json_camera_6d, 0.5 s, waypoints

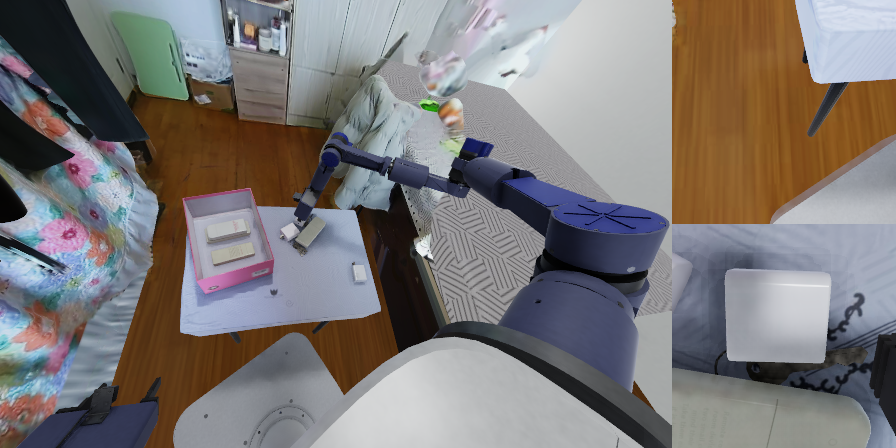R -119 -42 841, -38 48 79, 32 -73 60, 57. L -400 319 442, -25 -12 96, 96 5 26, 82. Base. Head -40 62. Camera 746, 25 -54 -80
{"right": {"position": [-0.119, -0.042, 0.841], "rotation": [-0.868, -0.481, -0.119, 0.324, -0.733, 0.598], "gripper": 0.057}, "left": {"position": [-0.400, 0.319, 0.442], "rotation": [0.078, -0.992, -0.099, 0.964, 0.050, 0.261], "gripper": 0.082}, "base": [0.000, 0.000, 0.000], "head": [-0.699, 1.081]}

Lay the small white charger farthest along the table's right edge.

{"right": {"position": [-0.129, -0.022, 0.872], "rotation": [-0.865, -0.488, -0.115, 0.332, -0.730, 0.597], "gripper": 0.058}, "left": {"position": [-0.401, 0.319, 0.442], "rotation": [0.079, -0.992, -0.100, 0.964, 0.051, 0.262], "gripper": 0.082}, "base": [0.000, 0.000, 0.000], "head": [-0.699, 1.080]}
